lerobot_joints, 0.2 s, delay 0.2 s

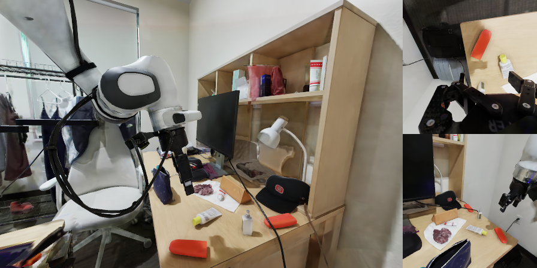R joints -12 -13 7 -150 -18 150 26, 469 -67 191, 20 -20 -96, 28 95 -14, 83. Camera 292 -400 394, 54 83 -14, 84 -55 3
{"j1.pos": -12.2, "j2.pos": -12.8, "j3.pos": 6.9, "j4.pos": -150.3, "j5.pos": -17.7, "j6.pos": 149.5, "j7.pos": 25.9, "grip.pos": 95}

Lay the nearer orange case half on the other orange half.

{"j1.pos": -16.0, "j2.pos": -4.9, "j3.pos": 8.5, "j4.pos": -152.0, "j5.pos": -24.7, "j6.pos": 159.2, "j7.pos": 41.0, "grip.pos": 94}
